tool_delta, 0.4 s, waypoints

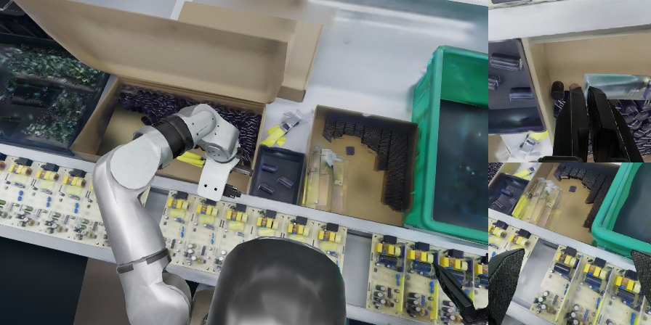R 326 517 41, -17 61 78, 98 6 17, 82. L -42 673 251, 2 100 5, -95 0 32, 2. Camera 766, -1 93 37, 100 1 0

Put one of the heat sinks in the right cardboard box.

R500500500 L494455492503498542498
